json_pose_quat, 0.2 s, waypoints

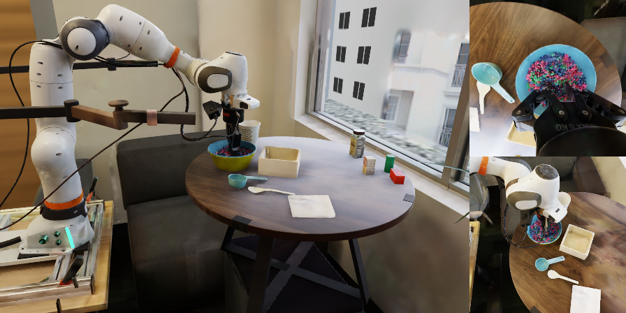R 566 68 54, -2 0 -100, 2 100 0, 35. Camera 272 -1163 548, 22 90 -38, 97 -24 0
{"arm": {"position": [0.566, 0.068, 0.054], "rotation": [0.010, -0.008, -1.000, -0.001], "gripper": 0.035}}

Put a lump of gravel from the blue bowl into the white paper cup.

{"arm": {"position": [0.563, 0.063, 0.046], "rotation": [0.001, -0.008, -1.000, 0.000], "gripper": 0.000}}
